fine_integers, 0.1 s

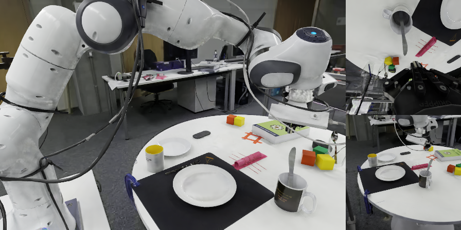R 759 -184 259, 38 27 -88, -51 86 5, 2. Camera 126 -581 577, 42 83 -37, 89 -46 -4
75911,-18441,25909,-6978,25867,2369,215

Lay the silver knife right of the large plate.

75715,-20249,22973,-7489,24913,2432,3600
